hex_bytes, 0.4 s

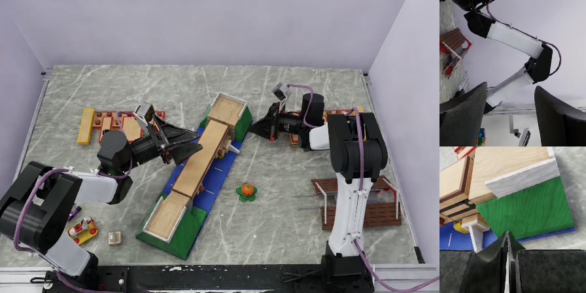R 124 918 634, -92 20 34, 40 47 79, 0. L -37 745 476, 88 -9 46, -9 -100 -3, 53. Camera 974, 3 85 52, 100 -3 0

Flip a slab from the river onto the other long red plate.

81F80485E7FC7FA7FAFFF800800800800800800639
